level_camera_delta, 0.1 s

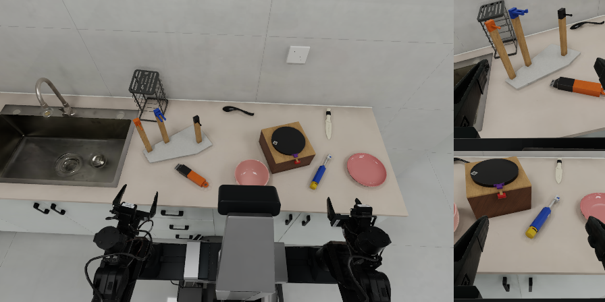R 393 798 305, 3 21 98, 100 1 -3, 86. L -261 763 319, 16 2 99, 96 21 -16, 93. Camera 1051, 1 85 53, 100 -2 0

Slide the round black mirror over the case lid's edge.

R497489522486496499491 L516471519501510508494
